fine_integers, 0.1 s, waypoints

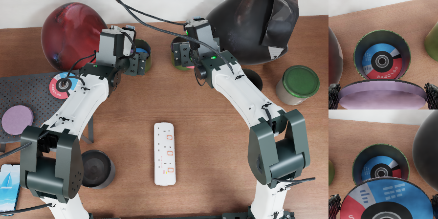R 529 -93 165, 70 7 -71, 10 -100 0, 87. L 515 111 158, 67 -18 -72, -26 -97 0, 89. Camera 42 10 909, 36 0 -93, -4 -100 -1
52885,-9298,16545,-28645,-1385,-11814,8736,51495,11143,15828,27985,-3656,11297,8891

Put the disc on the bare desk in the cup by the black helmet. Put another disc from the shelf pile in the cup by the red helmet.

52945,-9346,16516,-28610,-1293,-11868,7154,51800,11077,16248,27797,-3720,11510,7174
